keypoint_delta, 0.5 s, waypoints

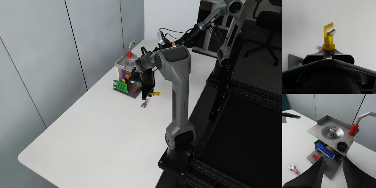R 54 656 978, -87 49 -3, -10 -12 99, 34. L 46 735 783, 14 97 19, -28 23 -93, 10. Camera 851, 0 69 73, 100 0 0

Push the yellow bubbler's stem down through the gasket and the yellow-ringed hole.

R541529447516511480484471446 L500495503506497513501501494
